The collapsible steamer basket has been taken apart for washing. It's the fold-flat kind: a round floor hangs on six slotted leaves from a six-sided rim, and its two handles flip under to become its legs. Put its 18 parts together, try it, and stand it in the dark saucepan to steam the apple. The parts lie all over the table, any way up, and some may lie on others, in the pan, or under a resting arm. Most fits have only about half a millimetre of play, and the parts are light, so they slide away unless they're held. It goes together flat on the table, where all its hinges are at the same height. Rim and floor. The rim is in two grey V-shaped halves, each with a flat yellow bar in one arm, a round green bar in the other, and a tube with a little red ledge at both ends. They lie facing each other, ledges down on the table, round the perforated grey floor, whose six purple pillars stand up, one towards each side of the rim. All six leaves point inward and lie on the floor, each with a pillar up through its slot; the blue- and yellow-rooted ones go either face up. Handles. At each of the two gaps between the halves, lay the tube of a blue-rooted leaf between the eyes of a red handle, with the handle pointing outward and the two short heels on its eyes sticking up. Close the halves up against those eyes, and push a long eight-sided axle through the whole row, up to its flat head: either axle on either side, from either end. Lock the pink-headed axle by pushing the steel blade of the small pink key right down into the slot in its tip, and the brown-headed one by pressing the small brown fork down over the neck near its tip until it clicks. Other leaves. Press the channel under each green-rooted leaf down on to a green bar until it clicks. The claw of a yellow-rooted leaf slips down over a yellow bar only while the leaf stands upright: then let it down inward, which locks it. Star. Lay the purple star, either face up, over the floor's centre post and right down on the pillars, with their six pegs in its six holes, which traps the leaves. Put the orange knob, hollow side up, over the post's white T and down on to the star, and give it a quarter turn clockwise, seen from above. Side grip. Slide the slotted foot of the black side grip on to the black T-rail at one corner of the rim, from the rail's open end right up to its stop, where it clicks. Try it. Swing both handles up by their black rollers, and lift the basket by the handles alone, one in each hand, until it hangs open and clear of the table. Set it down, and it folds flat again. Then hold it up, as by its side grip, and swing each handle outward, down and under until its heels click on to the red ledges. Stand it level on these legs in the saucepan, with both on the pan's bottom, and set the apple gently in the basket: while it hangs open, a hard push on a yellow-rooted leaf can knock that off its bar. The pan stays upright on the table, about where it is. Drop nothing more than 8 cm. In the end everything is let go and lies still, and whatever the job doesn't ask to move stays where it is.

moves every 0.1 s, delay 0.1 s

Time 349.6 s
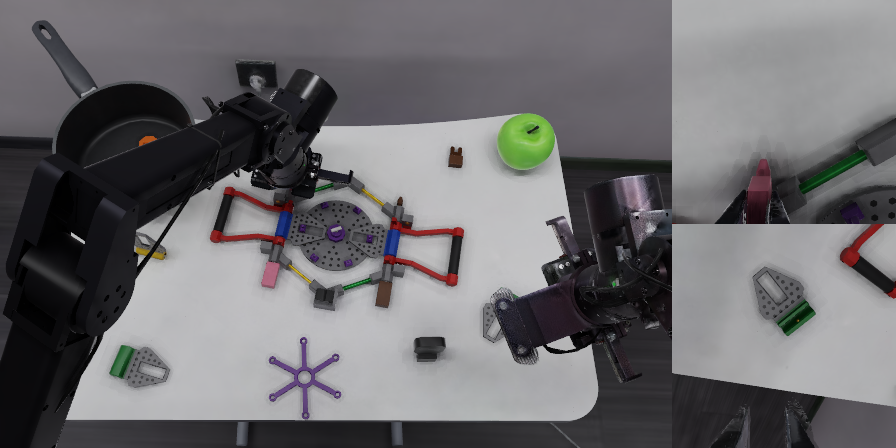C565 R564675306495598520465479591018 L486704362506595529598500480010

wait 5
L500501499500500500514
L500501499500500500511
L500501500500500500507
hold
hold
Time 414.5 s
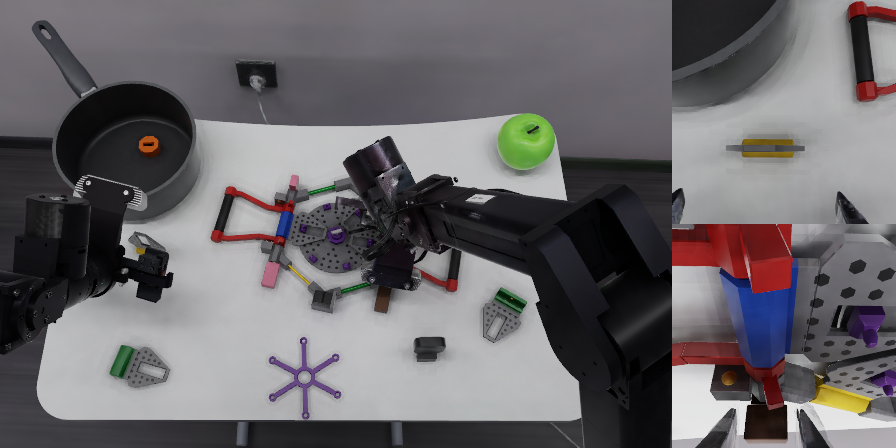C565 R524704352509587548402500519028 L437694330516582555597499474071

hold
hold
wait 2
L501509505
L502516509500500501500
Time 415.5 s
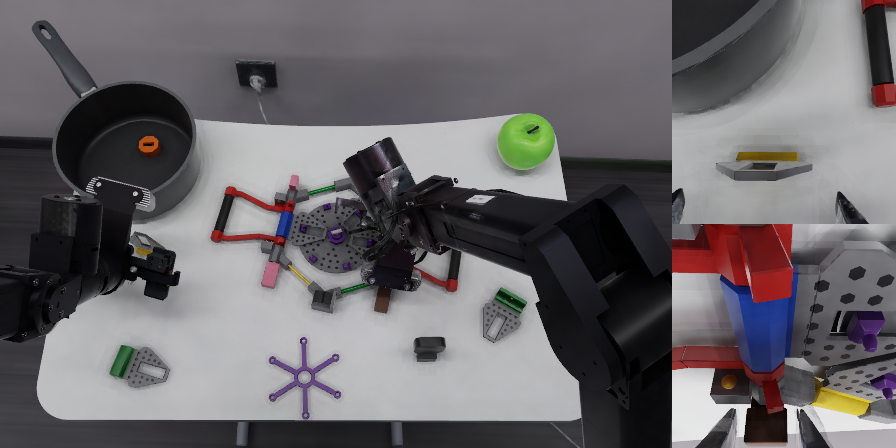C565 R524705351509587548402500518028 L437700333515583554597499474071

L502506507
L501506506
L501504505
L501504505
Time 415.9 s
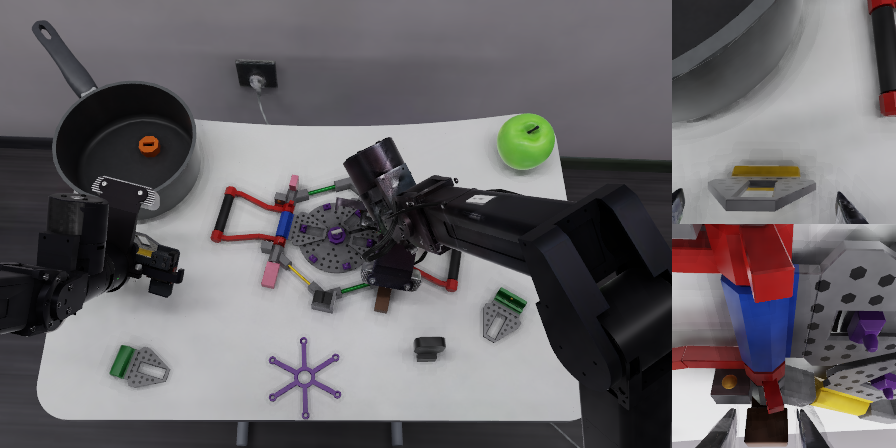C565 R524705351509587548402500518028 L437703335515583554597499474071

L501505506
L501504505
L501501503
L501499502
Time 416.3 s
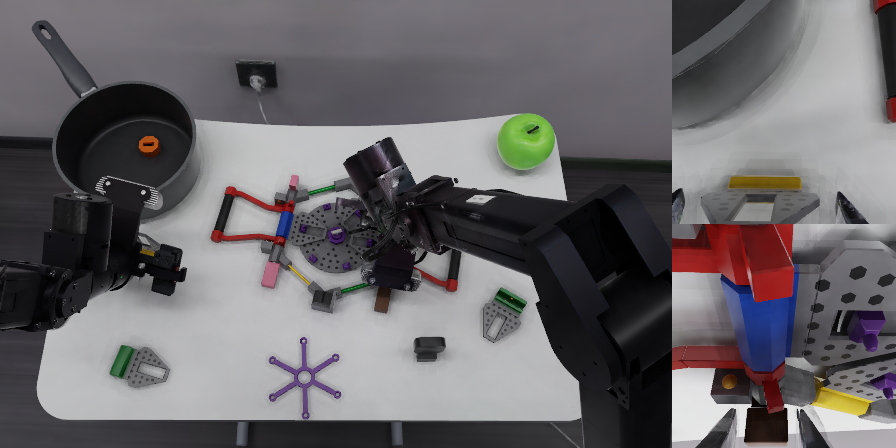C565 R524705351509587548402500518028 L438705336515582555597499474071

hold
hold
L500500502500499500460
L500500502500499500460
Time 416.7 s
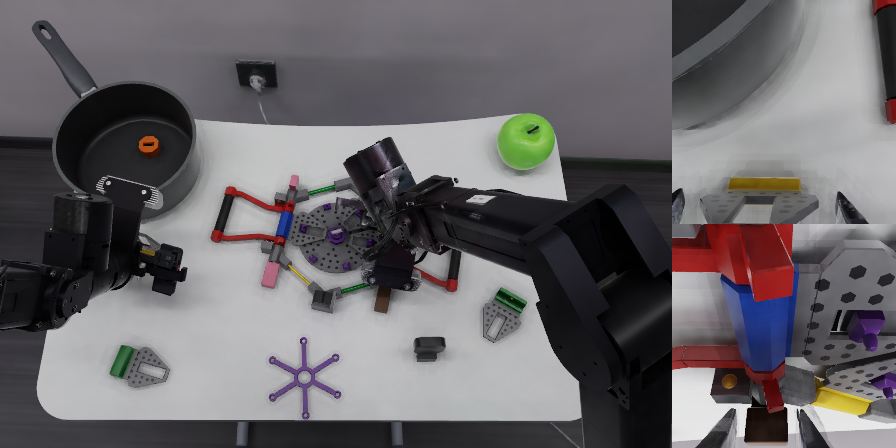C565 R524705351509587548402500518028 L438705336515582555597500474058

L500500501500500500460
L500500500500500500460
L500500499500500500460
L500500500500500500460
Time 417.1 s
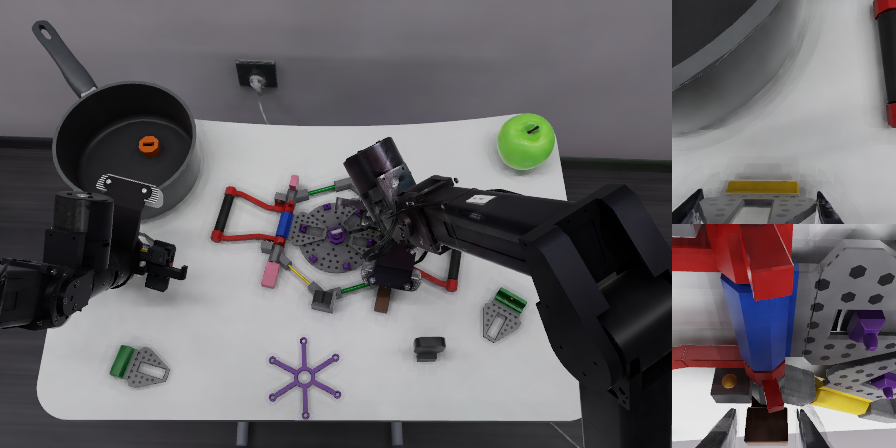C565 R524705351509587548402500518028 L438704337515582555597500474052

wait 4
R499492496 L500493500
R498484492 L500485500
R508480491496501500500 L514481501500504500490
R519481491491502499500 L527483501499508500490
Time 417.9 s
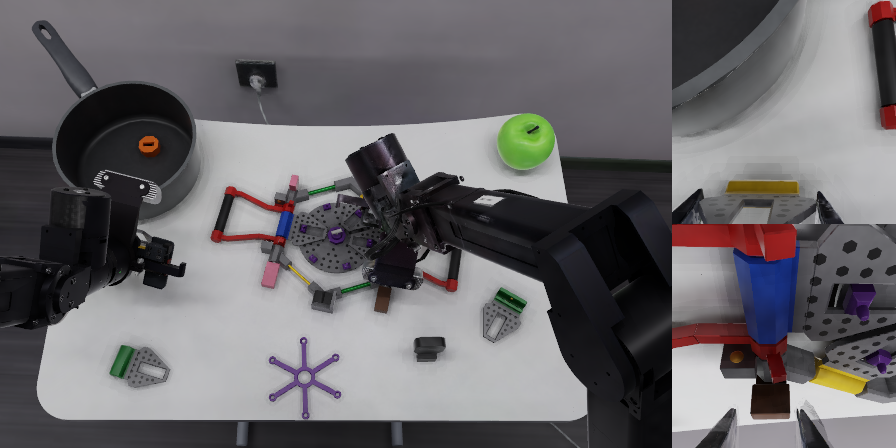C565 R525699350509587548402499519028 L439700337515582555596500473052

R526489489488503500531 L536489498499510500490
R529496488487504500531 L537492497499510500490
R527500485486503501519 L537494497499510500490
R517500489490501501500 L524497498499506501490
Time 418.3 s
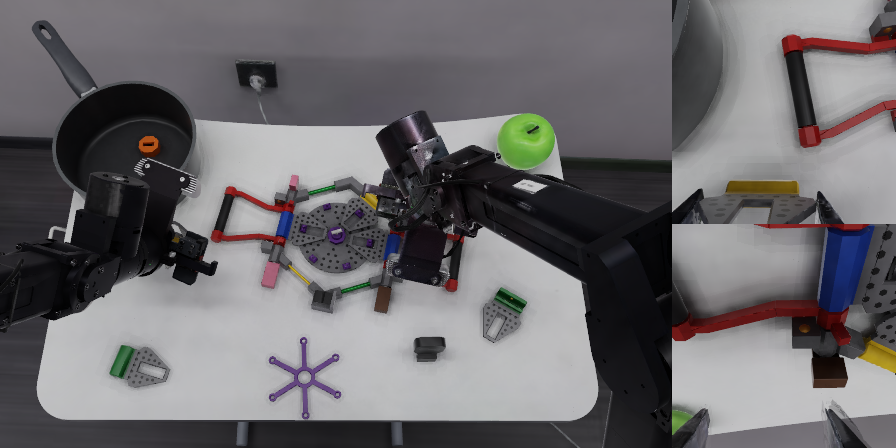C565 R535696347510594534403502525058 L454696337524582552591500459052

R516499488490502501500 L524498495499506501490
R519500486489503502500 L530498494499507501490
R521500482487503503500 L538497493499509500490
R517500487491502502500 L525499495499506500490
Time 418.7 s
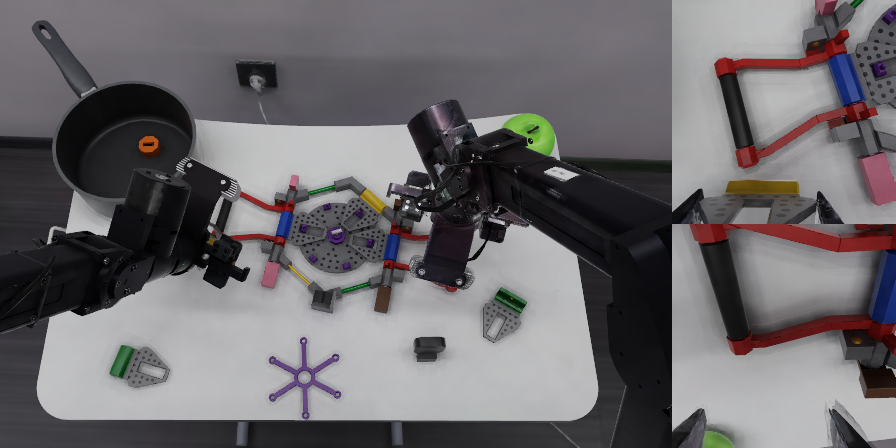C565 R543696343509597522404503529059 L466695336528582549587500450052

R514500486491503502500 L523500493499506500490
R515500484489504504500 L529500490500508500490
R518500480487504505500 L537499488500510500490
R514499486491503503500 L525499493500506500490
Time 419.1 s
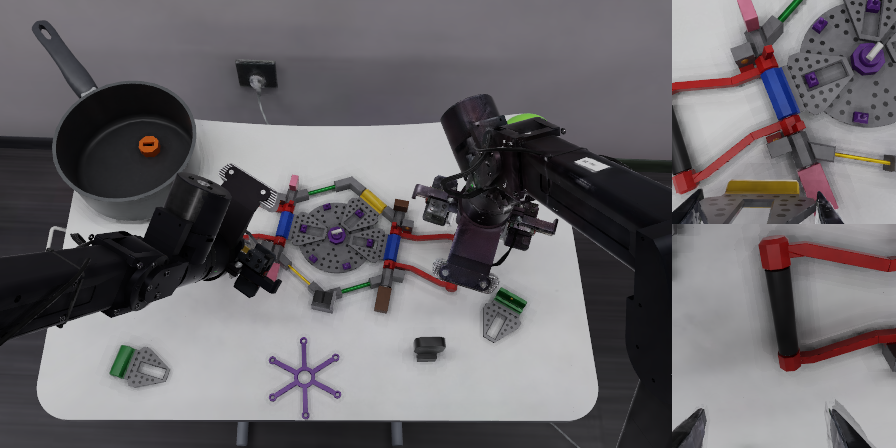C565 R549695338506599510406503534059 L477695332534582546581500441052

R511499485491503503500 L523503492500506500490
R512499482490504505500 L527507487499507500490
R514499478488505506500 L533507485499509500490
R511499484491503504500 L524503492500506499490
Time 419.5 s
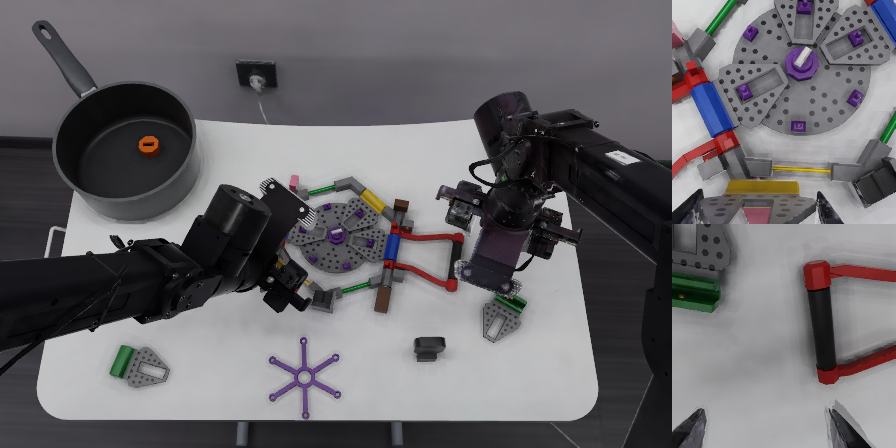C565 R555695334501600500408501540059 L487697328537583541575500433052

R509500481490503505500 L510505498
R510499480489505506500 L502508500
R511499478489506506500 L501509501
R506500484492503504500 L501505500
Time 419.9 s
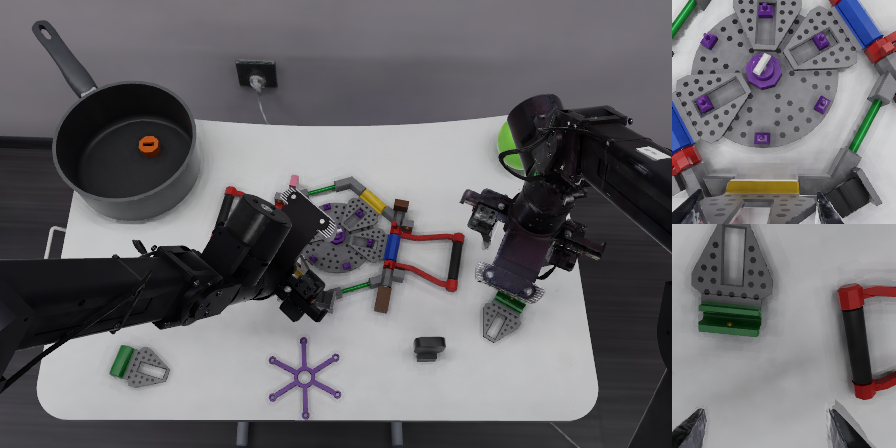C565 R559694328495599489411501546059 L490700327538583541573500432052

R502503487494502504500 L501501501
R502505488494502504500
R503506487493503504500
R502506488494502504500
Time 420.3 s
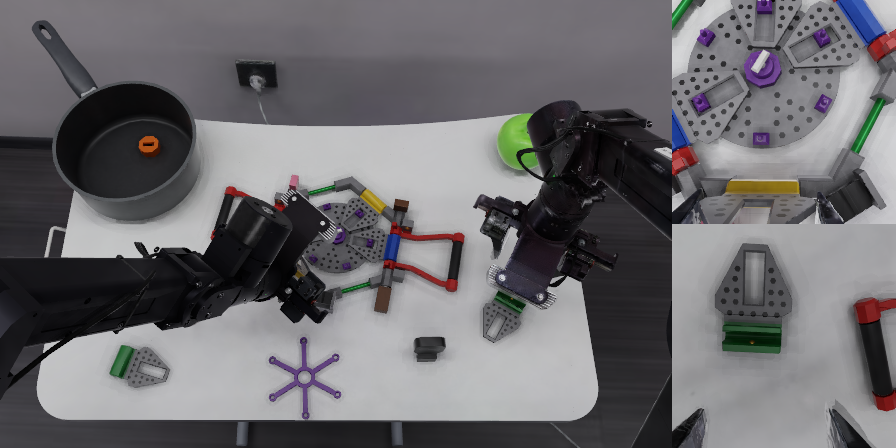C565 R561695326491598485413499549059 L490700327538583541573500432052

R501506488494502504500
R501506489494502504500
R502506488494502503500
R501505489494502503500
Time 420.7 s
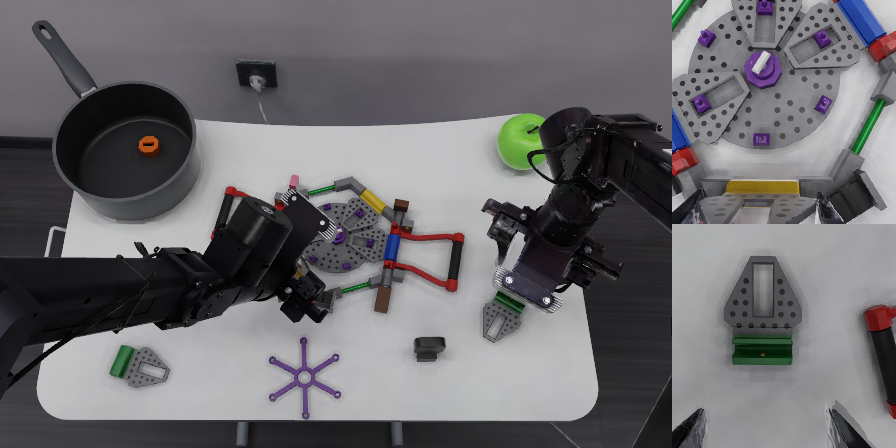C565 R562697323487597482415498552059 L490700328539583541573499432052

R499503491495501502500
R498502493497500501500
R498502494497499501500
R498501495
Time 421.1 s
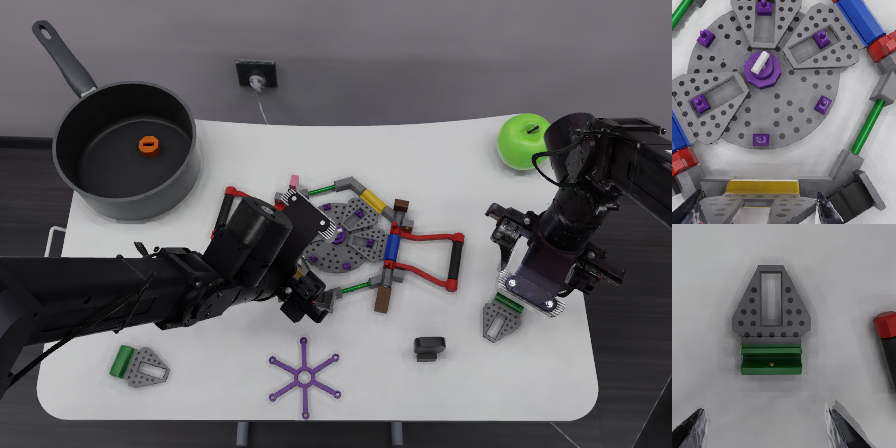C565 R563698322486597480415499553059 L490700328539583541573499432052

R498501496
R498501496
R498501496
R498501496
R498501496
R498500496
R499500497
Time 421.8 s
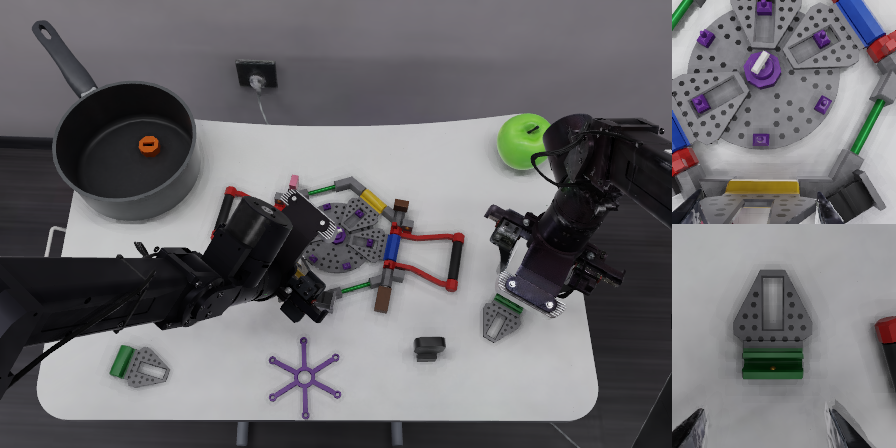C565 R562698321486597478415499552059 L490700328539583541573499432052

hold
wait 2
L500502500
L500503500
L500503499
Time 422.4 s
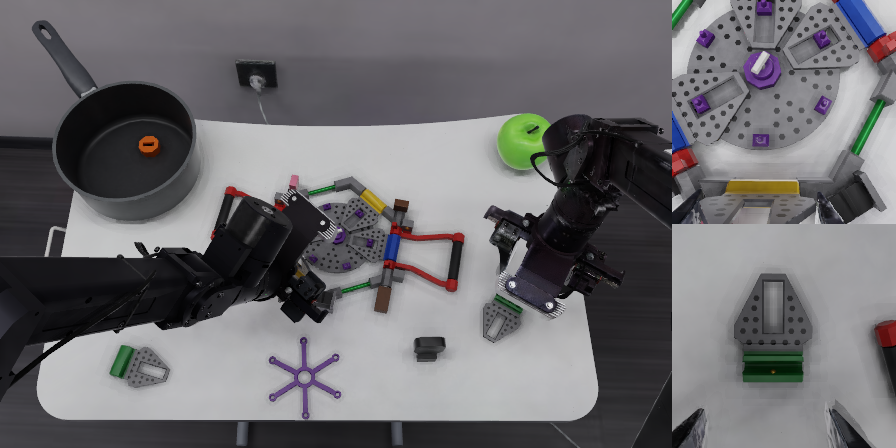C565 R562698321485596478415499552059 L490701328539583541573499432052

L499503499
L499504499
L500504500
L499505499
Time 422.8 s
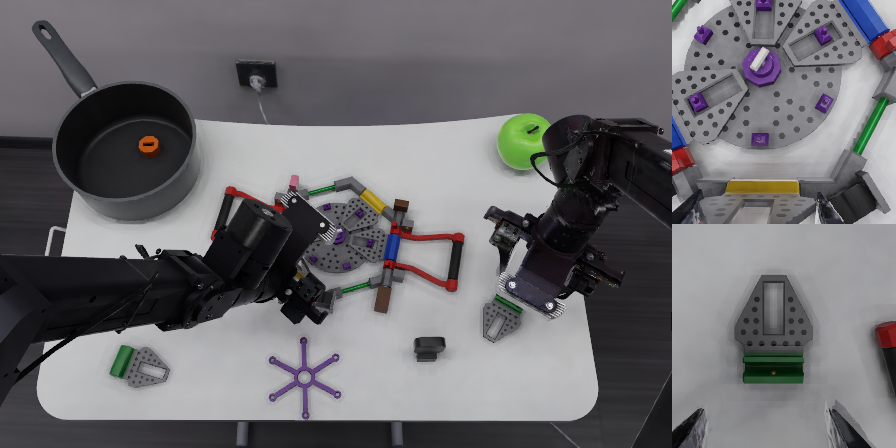C565 R562698321485596478415499552059 L490702328539583541573499432052

L498506497499500501490
L497507497499501502490
L496509496498501502490
L496509495498500502490
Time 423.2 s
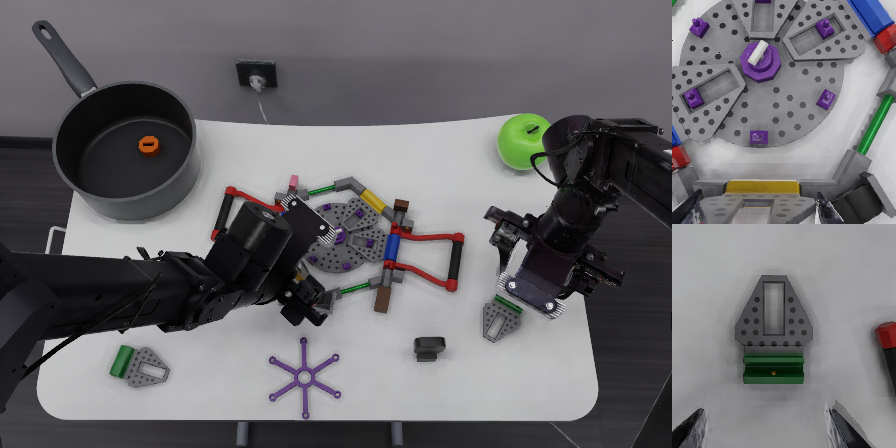C565 R562698321485596478415499552059 L490704327538583540573499432052

L496509494498500503490
L495510494497500503490
L494511493497501503490
L500500500500500500490
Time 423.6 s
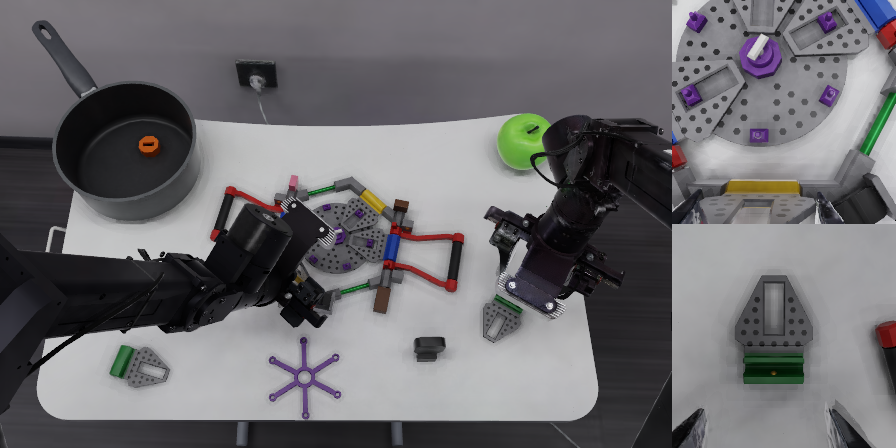C565 R562698321485596478415499552059 L490704327538583541573499432052

L500500500
L499502499
L499502499
L499502500496501504490
L499502500493501508490
L499502499489501511490
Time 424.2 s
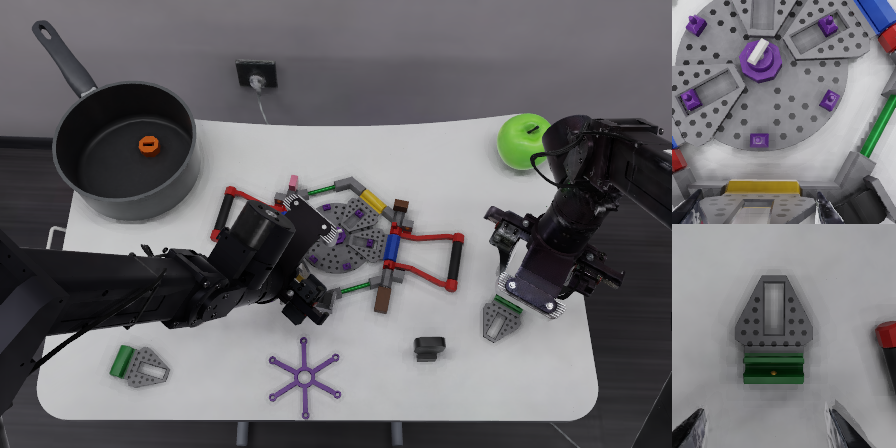C565 R562698321485596478415499552059 L490704328536586537573499432052

L498503499487500513490
L497503499486500515490
L496503499485500515490
L496503497485500515490
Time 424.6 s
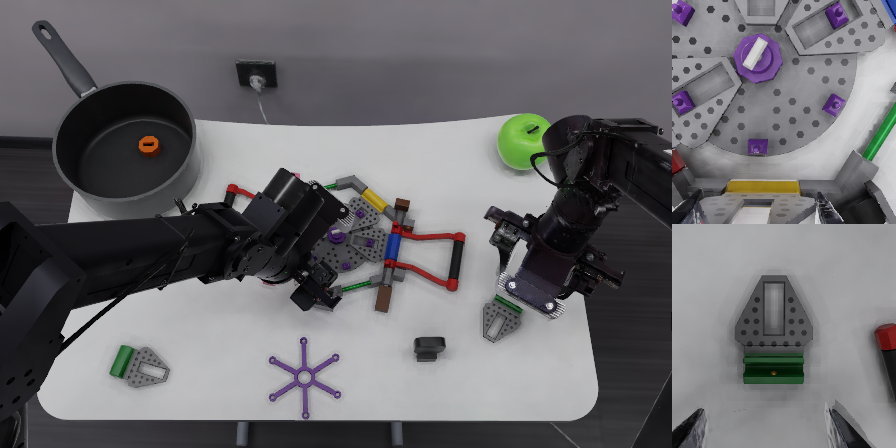C565 R562698321485596478415499552059 L491705330522595522573499432052

L496503497485500515490
L495504497485500516490
L496503496486500516490
L496503496486501515490
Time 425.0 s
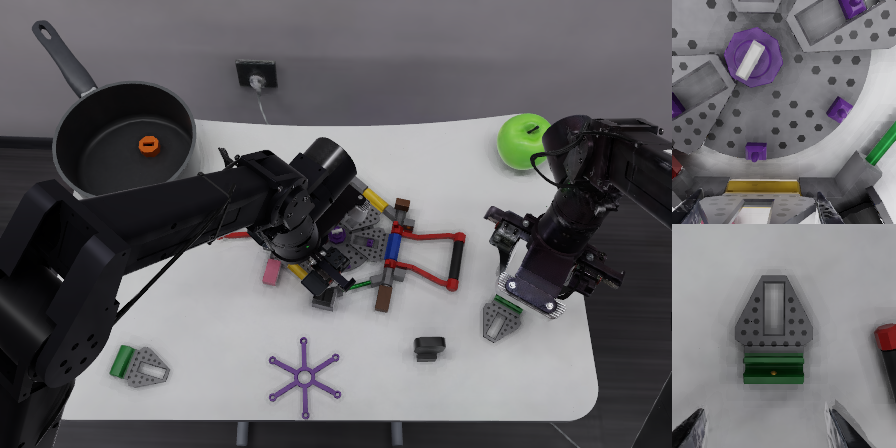C565 R562698321485596478415499552059 L492705330506600503574498432052

L495503496485501515490
L495503496485500515490
L495503496485500515490
L494503496491500511490
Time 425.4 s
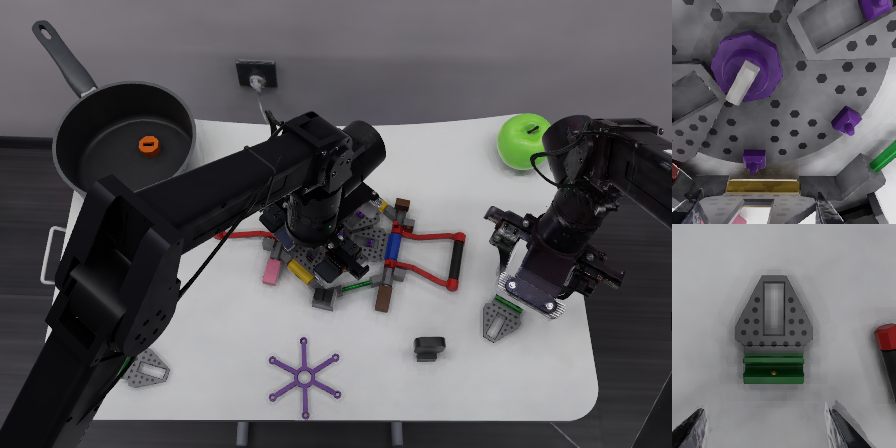C565 R562698321485596478415499552059 L492706331489598485574498433052

L494502495496501506490
L494502495498501503490
L495502495498501503490
L495502495498501503490
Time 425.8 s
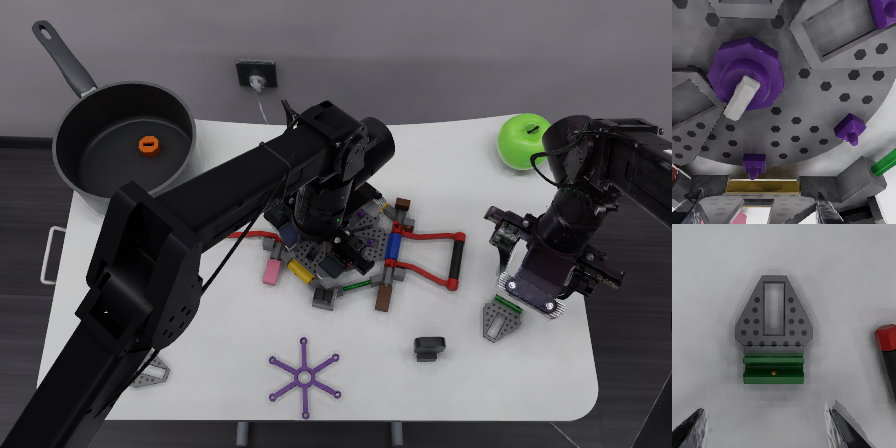C565 R562698321485596478415499552059 L492706331487598483574498433052

L495502495498501503490
L495502495498501503490
L494502495498501503490
L494502495498501503490
L495502495498501503490
L495502495498501503490
L495502495498500503490
L495502495498500502490
L495502495498501502490
L494502496498501503514
L494502496498501503507
L494502495498501503500
L495498496
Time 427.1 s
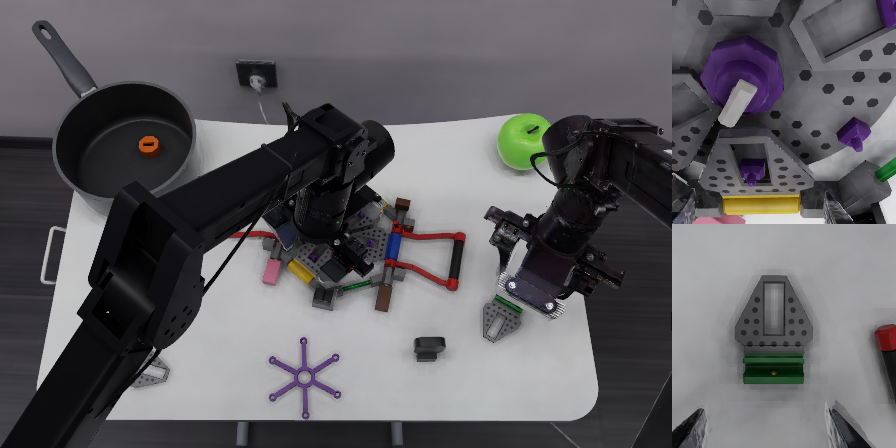C565 R562698321485596478415499552059 L492708330486597482574498433058

L496497497
L496497498
L496497498
L496497498
L496497497
L496497498
L497497498
L497497498
L497498498
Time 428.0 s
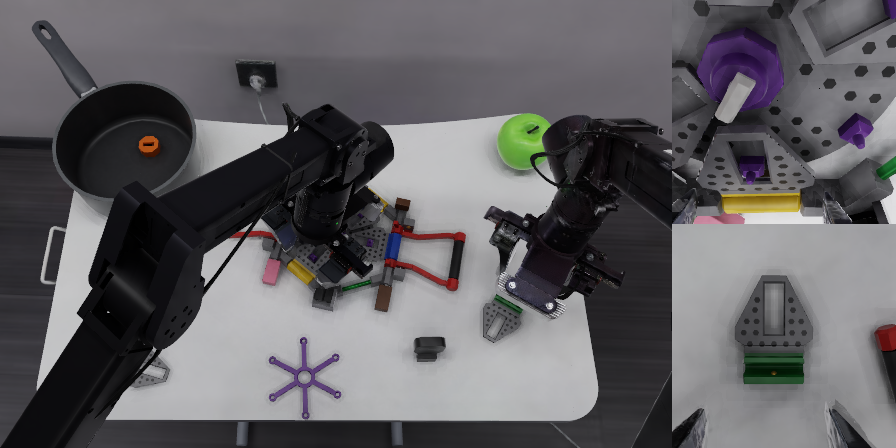C565 R562698321485596478415499552059 L492707330486597482574498433058

L498498498
L498498498
L497498498
L498498498
L498498498
L497498498
L498498498
L498498498
L497498498
L498498498
L498498498
L497498498
L498498498
L498498498
L498498498
L498498498
L498498498
L498498498
R498510498 L497498498
R496517497 L498499498
R495519498 L498499499
R496513500501501500500 L498499499
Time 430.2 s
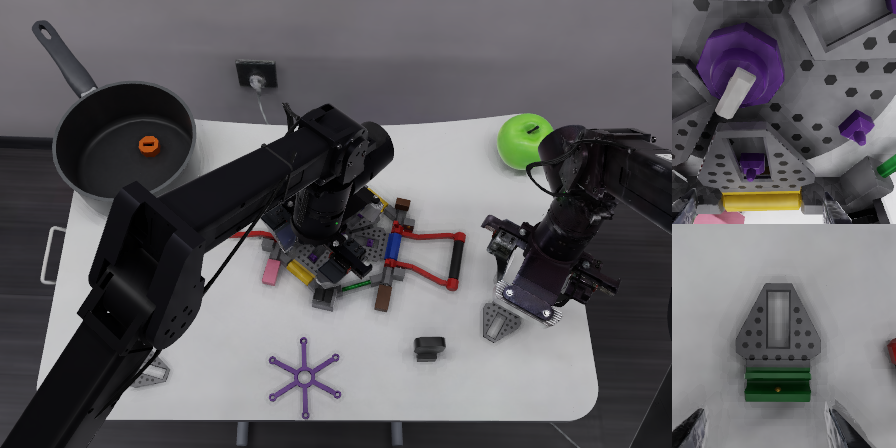C565 R562703319485596476414500552059 L491707330485597481574498433058

R497511501 L499499499
R498510500 L498499499
R498509500 L498499499
R498508501
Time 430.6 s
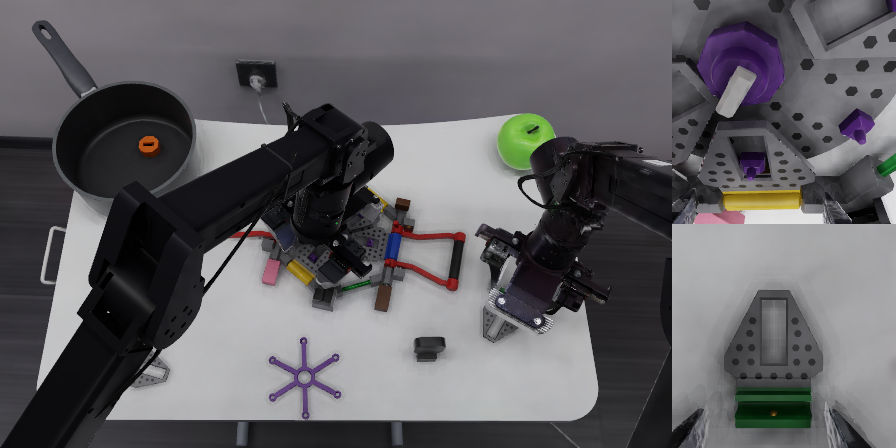C565 R561706318485596477415500552059 L491707330485597481574498433058

R498506501
R498506500
R498507500
R498506501
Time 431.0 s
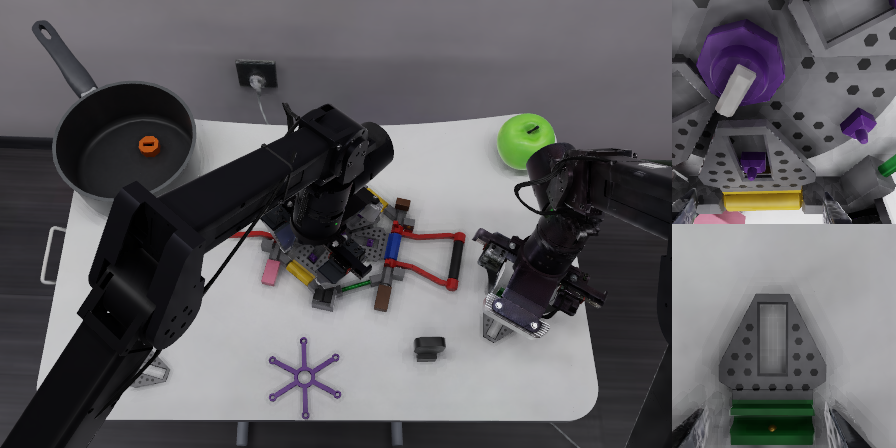C565 R561709318485596477415500552059 L491707330485597481574499433058

R498504501
R498501501
hold
hold
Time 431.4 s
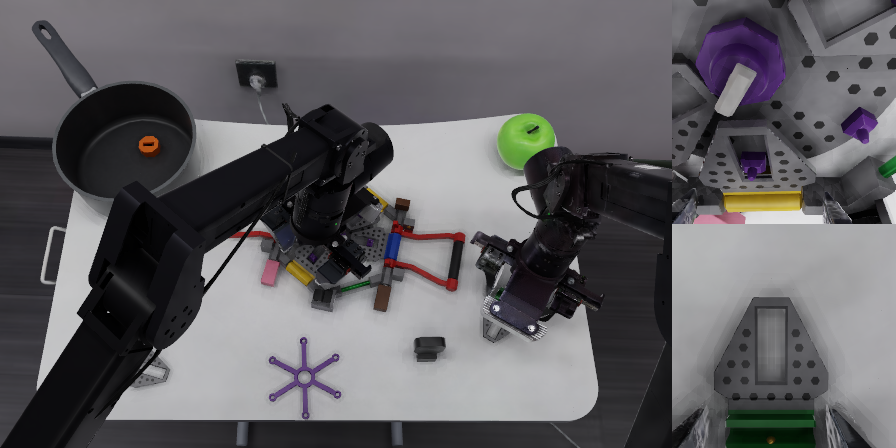C565 R560710318485596477415500552059 L491707330485597481574499433058

R499500501501500500460
R499500502501500500460
R499500502501500500460
R500500502501500499462
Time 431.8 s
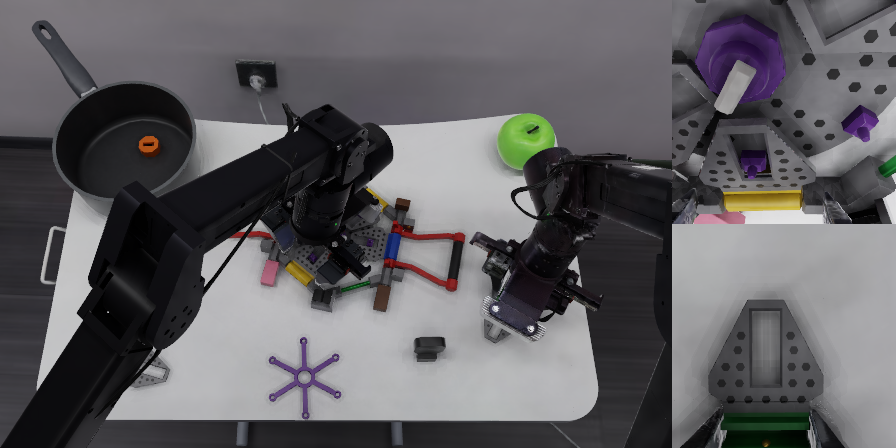C565 R560710318485596477415499552039 L491707330484597481574499433058

R500500502501500499462
R500500502501501500462
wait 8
R500490501 L502493501
R500480501 L503486502
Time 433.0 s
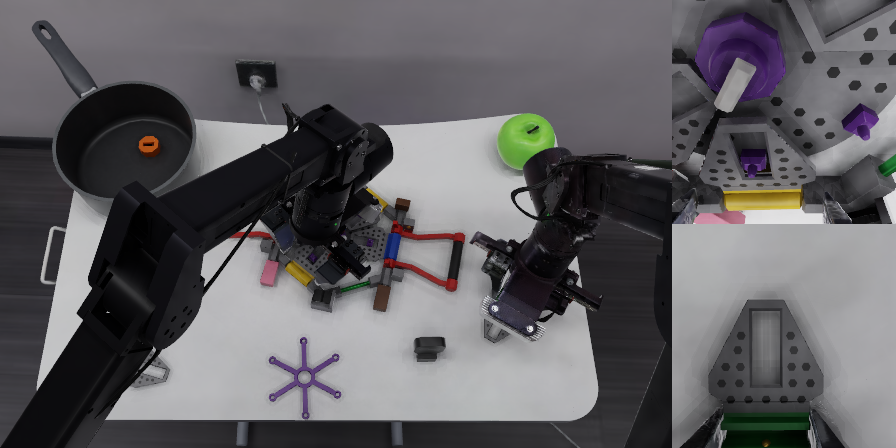C565 R560709318485596478415499553039 L491706329484597481574499433058

R494474508503499502490 L500485501497500496500
R489475515505498504490 L496490499492501492500
R482483522508498506490 L495493498490501488500
R477488526510498508490 L494493500490501487500
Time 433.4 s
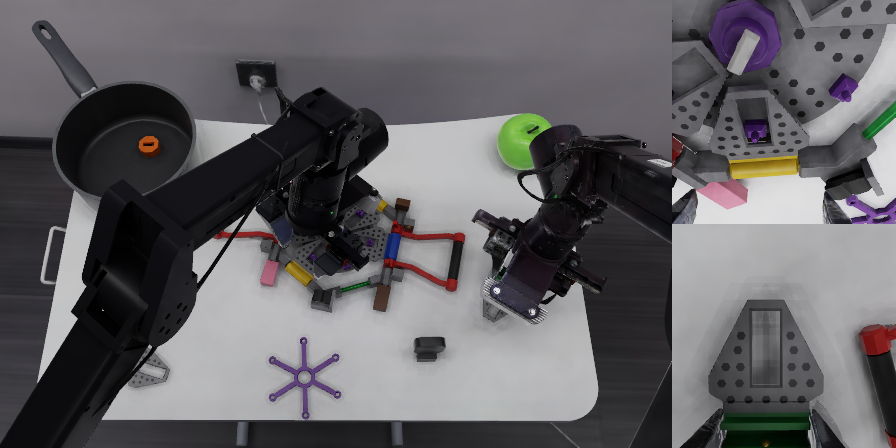C565 R557701325481597487415491552039 L489702330491596474573489433058

R478492524510498508490 L497494500492502487500
R478493526512497508490 L499494498493502486508
R477493527513497509490 L499494498493502485508
R478492525511497508490 L499494501494501486505
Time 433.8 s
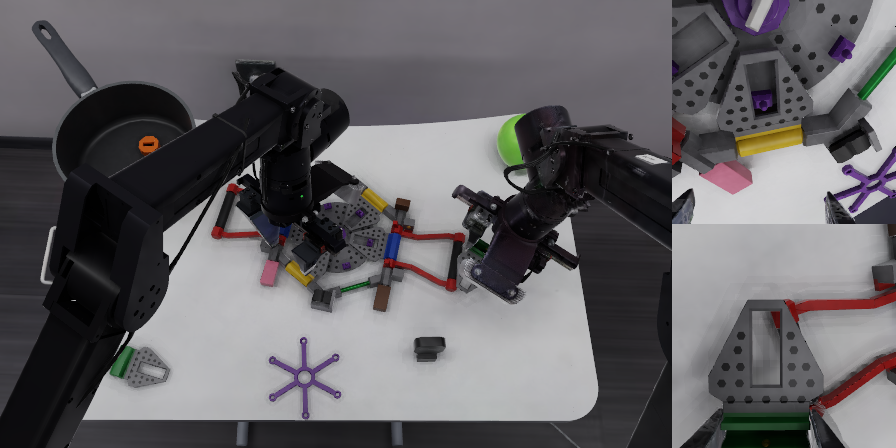C565 R548699335471596500415474547039 L487699329506593465569471434065

R476491526511497509490 L499493502495501484500
R474491527512496509490 L499492501495501483500
R477493522511496508490 L501492502496501484500
R476491522511496509490 L501492502497501484500
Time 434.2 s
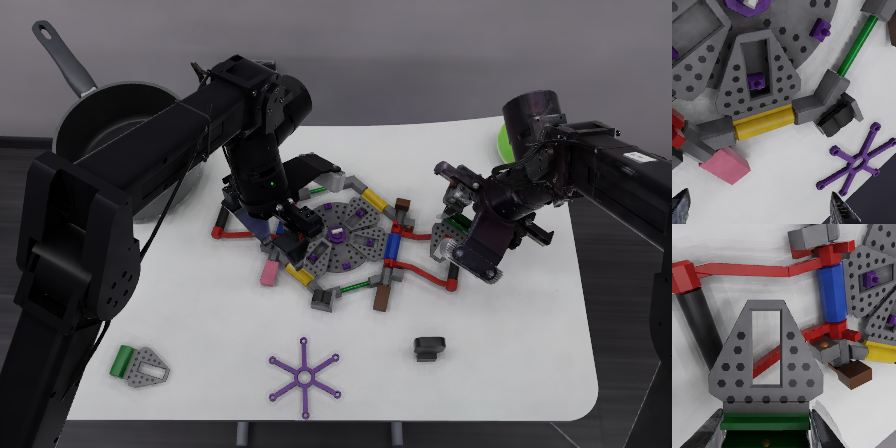C565 R539696344461591513417459538039 L484696330522589459563455437065

R473490523512495510490 L500491502497501482500
R476491519510496509490 L500491503498500484500
R475489519511495509490 L500489504499500483500
R471486521512494510490 L498488504499499481500
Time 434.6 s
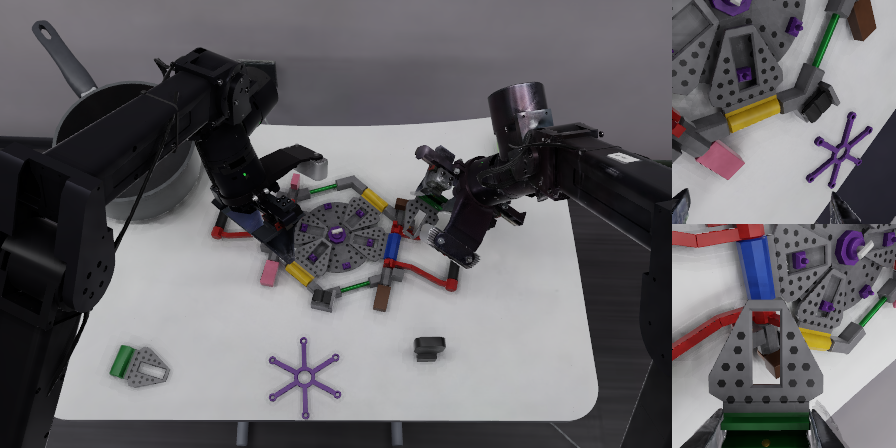C565 R530693351450584523421445527039 L482693330537582457555443438065

R476488518510495509490 L501489503499500483500
R476486517511494509490 L500488505501499482500
R471484516513493510490 L498487505501499480500
R477486513511494508490 L501488505501499484500
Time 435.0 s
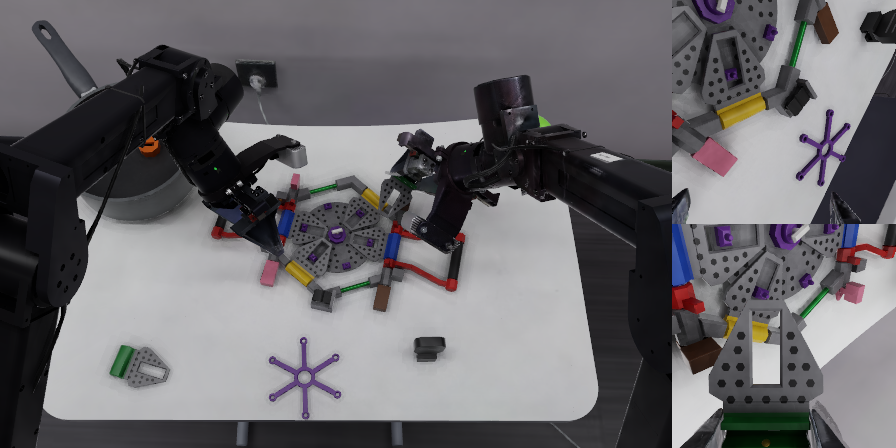C565 R521689357439573530427433513039 L481689331554573457543433439065

R475484512511493509490 L499487506503498483500
R471483511512492511490 L497484506504497480500
R478485510510494509490 L500486506503498484500
R477482509511493509490 L497486508505497483500
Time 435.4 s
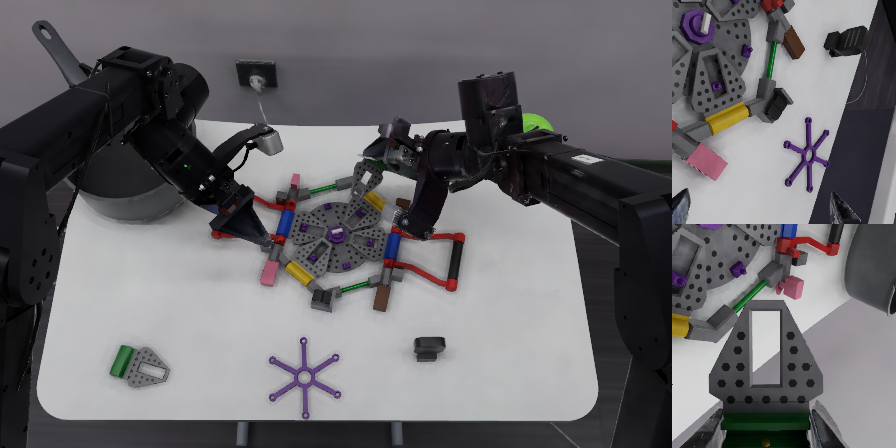C565 R512684361428561534434425497039 L477684333567563462533428439065

R471480507513491510490 L496484507506497480500
R466476506516489512490 L494479510507495477500
R465474504517488513490 L491478512509494477500
R467474500516488512490 L490478511510494478500
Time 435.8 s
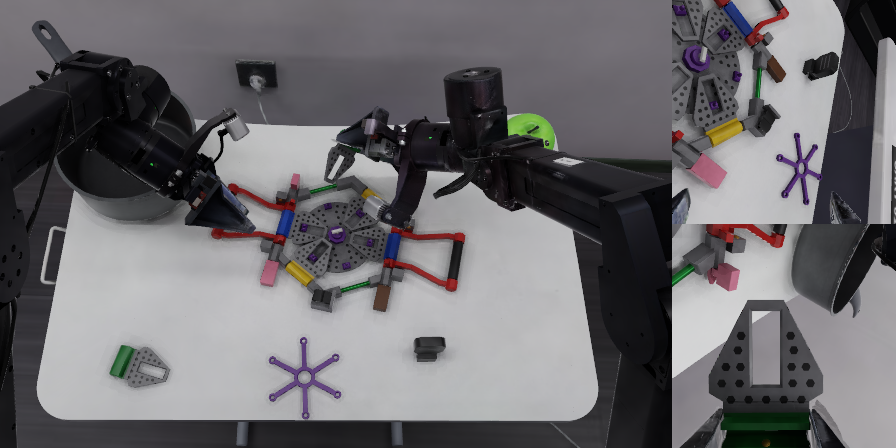C565 R501677362417545533447419477039 L474678335582549470521427435065

R469475498516488512490 L490478511511494478500
R471475495516488512490 L488479510512493478500
R472476493517487511490 L487479510512492479500
R474478489517487511490 L485481511513491480500
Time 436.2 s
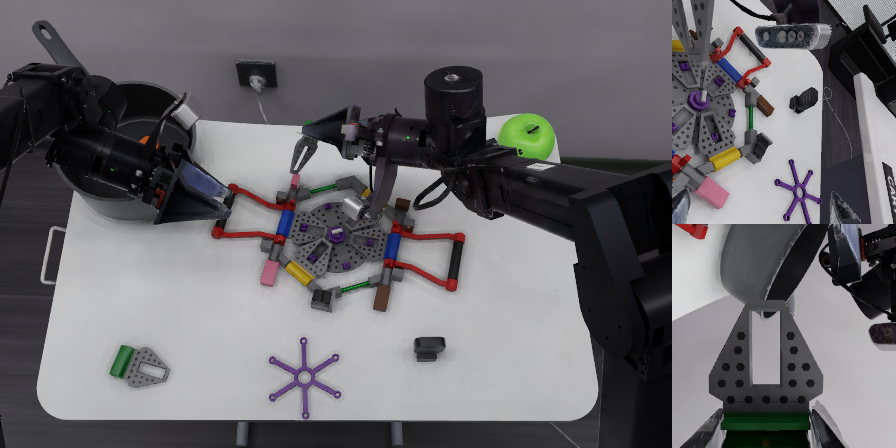C565 R491670360407527527464418456039 L468672337593532483510432427065

R475480486517487510490 L485483511514491480500
R477482483517487510490 L491488508510494486500
R478484481517487510490 L498492505506497492500
R481489479516487509490 L502495503503499496500
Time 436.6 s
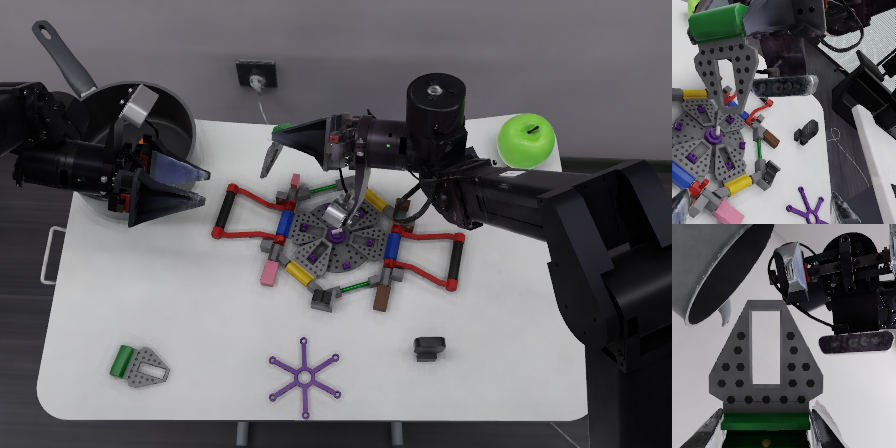C565 R482664354402510514483425436039 L463668340598520494507439421065

R484492480515489508490 L502496503502499497500
R489495485511492506490 L502496502501499497500
R493500489509495505490 L502496502500499497500
R496504491507496504490 L502496502500499497500
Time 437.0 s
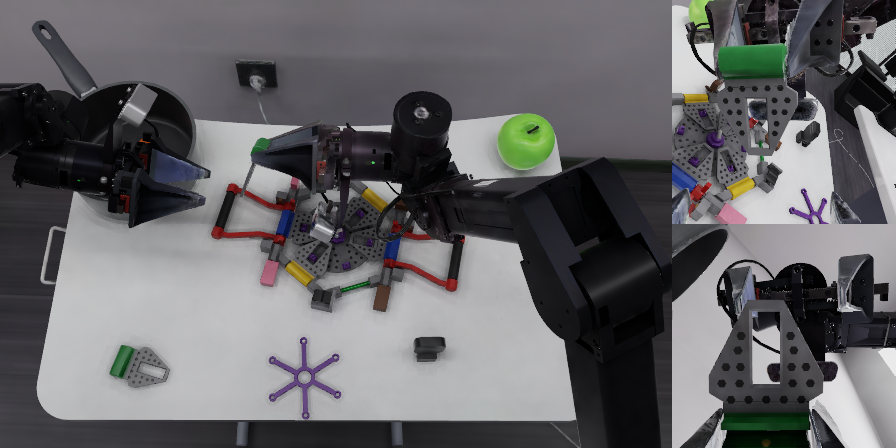C565 R477663348400500503498434425039 L463668340598520494508440420065

R497505492506497503490 L502497502500499497500
R497504494505497502490 L502497503501500497500
R497503495504498502490 L502497503500500497500
R496503495504498502490 L502497502500499497500
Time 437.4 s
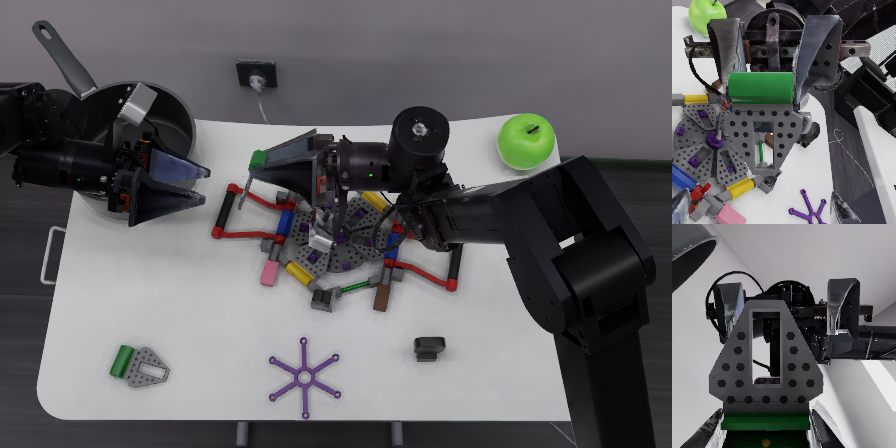C565 R476665345400498498503438422039 L463667340598520494507441420065

R496503496504498502490 L502499501500499497500
R497503496504498502490 L502498502500499497500
R498501498503499501490 L501497503501499497500
R499498500 L501497503501500497500
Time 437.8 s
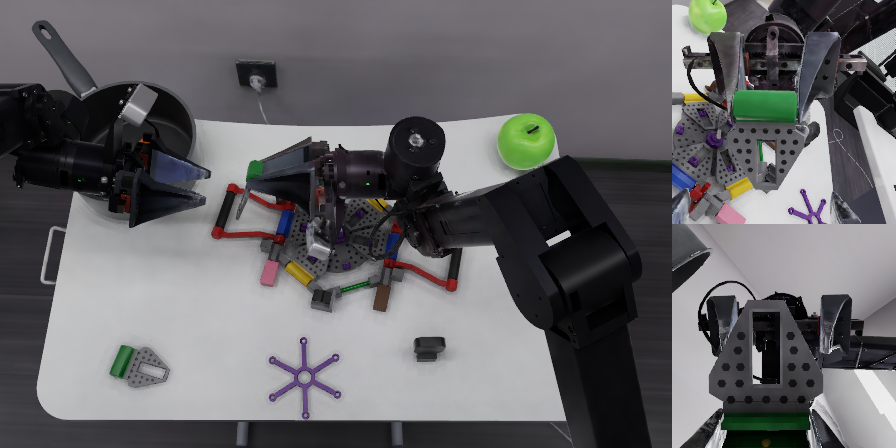C565 R476667343400496495506440420039 L463668340598520494508440420065

R499498502 L501496502500500497500
R499498502 L502497502500499497500
R499498502 L502500502500499497500
R499498502 L501499502500499497500
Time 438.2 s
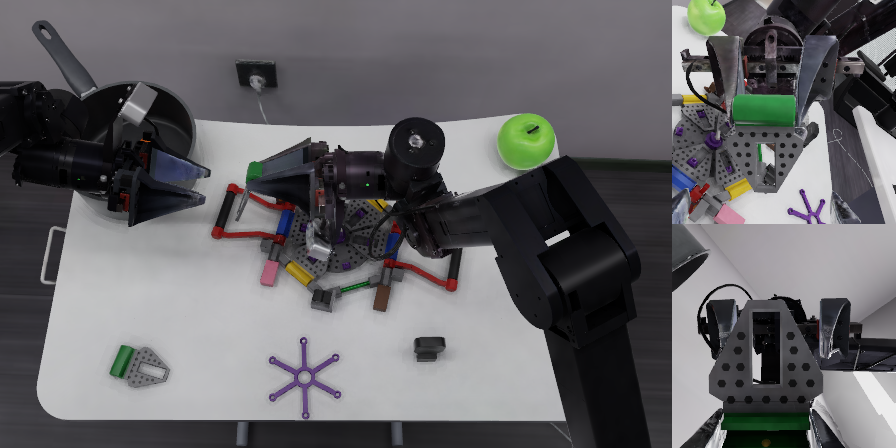C565 R476667343400496495506440420039 L463668340598520494508440420065

R499498502 L501497502500499497500
R499498502 L501497502500499497500
R499498501 L502497502501499497500
L502497503501499497500
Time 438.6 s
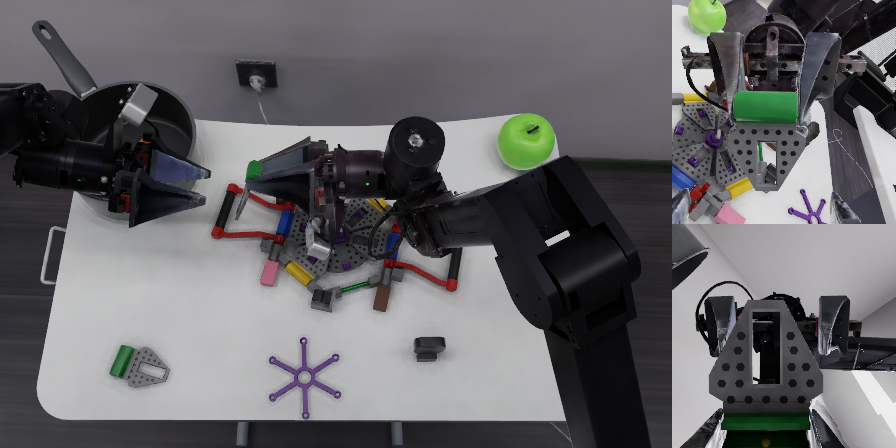C565 R475667343400496495506441420040 L463668340598520494508440420065

L501497503501500497500
L501496502500500497500
L501498502500499497500
L502500502500499497500
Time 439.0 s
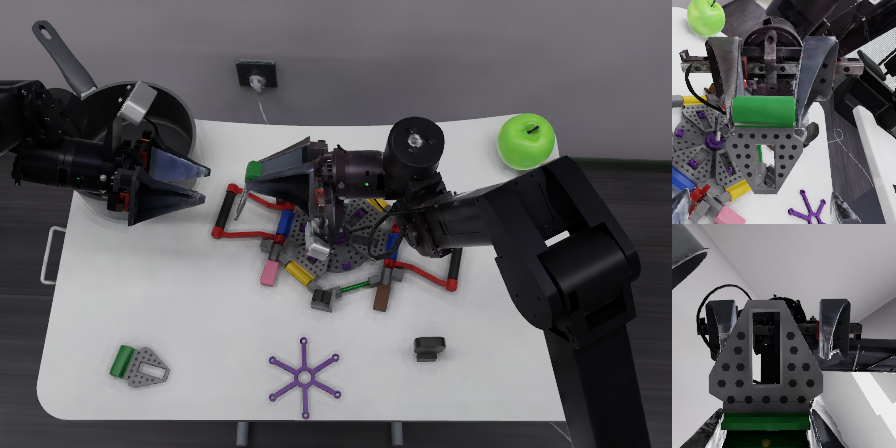C565 R475667343400496495506441420040 L463668340598520494507441420065

L502499503500499497500
L501497503500499497500
L501497502500499497500
L501497502500499497500
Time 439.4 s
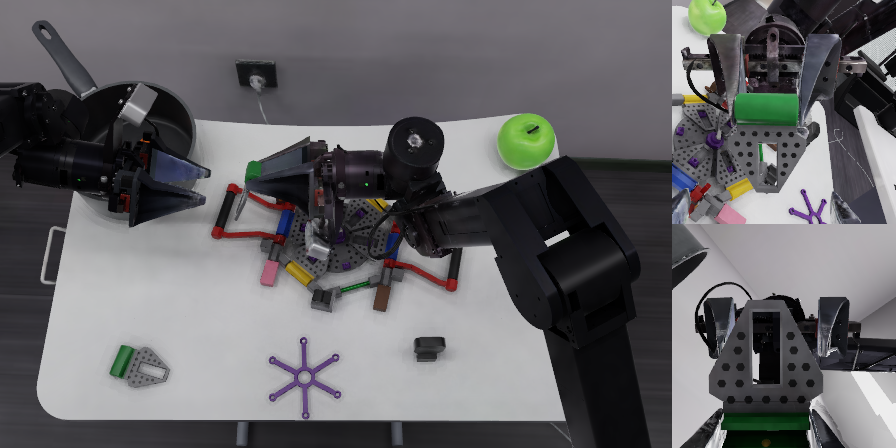C565 R475667343400496495506441420040 L463668340598520494508440420065

L502497502500499497500
L502497502500499497500
L501497503500499497500
L501497503501500497500
L502497502501500497500
